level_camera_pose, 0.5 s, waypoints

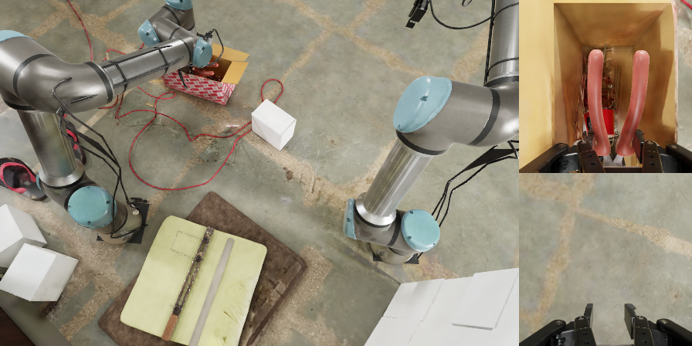R 492 737 829, 0 100 0, -36 0 -93, 42. L -246 980 838, -5 100 2, -36 0 -93, 50. Camera 1099, 1 93 38, 100 -1 0
R623684457500600500464500407042 L438745460495600502464500407050

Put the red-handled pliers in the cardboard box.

R607689455491600504464500407002 L438744460496600502464500407065
